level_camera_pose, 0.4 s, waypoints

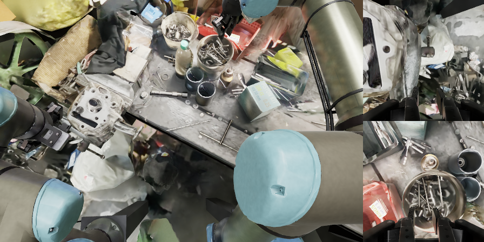R 172 595 494, 0 100 0, -82 0 -57, 29. L -347 573 137, -23 97 12, -47 0 -88, 29. Camera 815, 3 96 28, 100 -3 0
R543649374500600500418500443029 L413643284477597512453500412029

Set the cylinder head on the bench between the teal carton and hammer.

R529645356496600504425500433050 L414630286486598511447502415030
